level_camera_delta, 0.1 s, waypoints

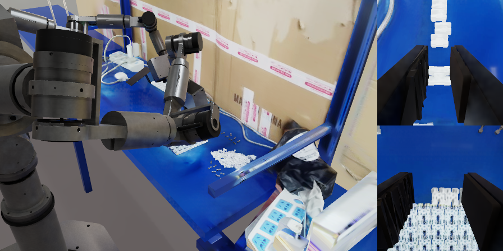R 27 594 934, 25 95 18, 58 0 -81, 43. L -29 605 1142, 40 75 -52, -80 2 -60, 19. Camera 647, 0 55 84, 100 0 0

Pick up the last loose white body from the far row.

R499502501500500500457 L501501498500500500495
